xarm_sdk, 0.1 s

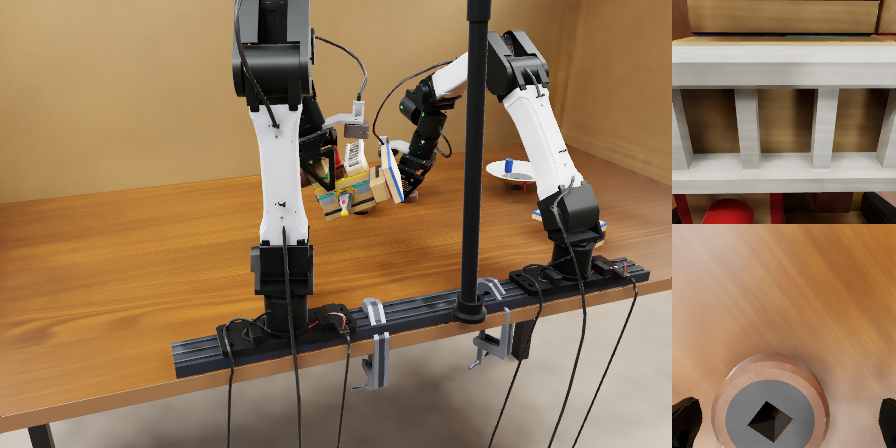R 476 -171 27, 18 20 -96, 77 -64 2, 83. L 216 110 172, -15 -34 -93, -93 38 1, 63. Camera -722 420 517, 87 -30 -40, -33 -95 -1
right.set_servo_cartesian([476.3, -170.8, 27.0, 179.0, -15.5, 50.7])
right.set_gripper_position(737)
left.set_servo_cartesian([215.9, 110.5, 172.4, 179.1, -21.5, -111.8])
left.set_gripper_position(561)

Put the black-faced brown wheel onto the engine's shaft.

right.set_servo_cartesian([472.2, -166.7, 24.9, 180.2, -14.9, 50.4])
right.set_gripper_position(742)
left.set_servo_cartesian([215.6, 110.6, 172.5, 179.2, -21.4, -111.9])
left.set_gripper_position(202)
